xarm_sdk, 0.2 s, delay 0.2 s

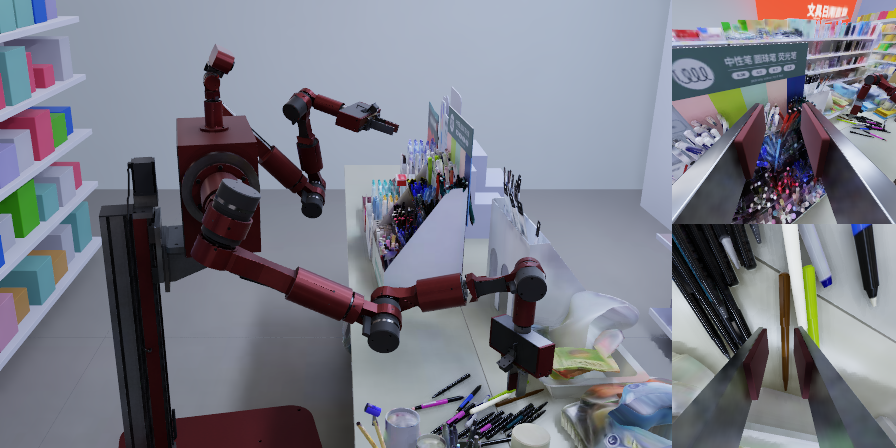R 654 -473 39, 0 0 -100, -28 96 0, 22. L 553 244 478, 78 -57 -24, -59 -81 0, 29. Base. Camera -37 -1800 958, 19 92 -34, 98 -20 0
right.set_servo_cartesian([654.0, -473.0, 38.7, -179.9, -0.3, -163.8])
right.set_gripper_position(199)
left.set_servo_cartesian([553.2, 244.0, 478.4, -180.0, -75.9, -36.3])
left.set_gripper_position(272)
base.move(0.0, 0.0, 0.0)

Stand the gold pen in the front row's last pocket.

right.set_servo_cartesian([658.3, -471.4, 34.1, -179.9, -0.3, -163.8])
right.set_gripper_position(203)
left.set_servo_cartesian([553.2, 244.1, 478.3, -179.9, -76.0, -36.4])
left.set_gripper_position(271)
